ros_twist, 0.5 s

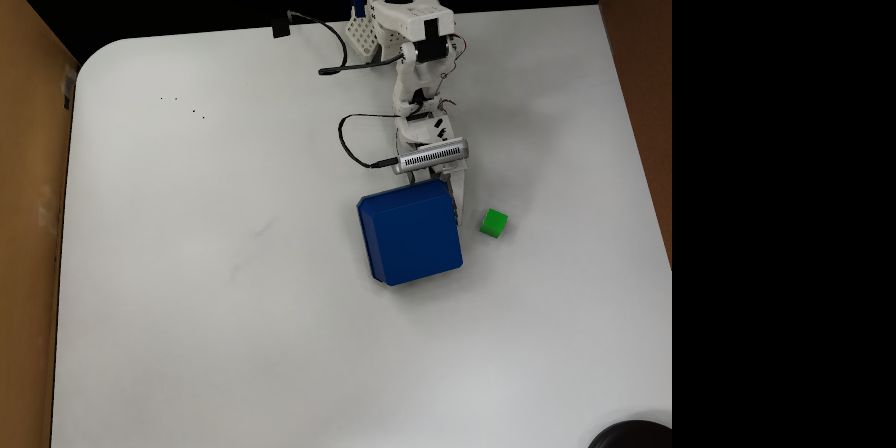R 277 42 42, 98 18 -5, -18 98 2, 18. Camera 534 -100 749, -35 2 -94, 7 100 -1

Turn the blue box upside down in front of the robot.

twist: {linear: {x: -0.054, y: -0.009, z: -0.037}, angular: {x: -0.07, y: 0.38, z: 0.00}}
gripper: {position: 0.019}
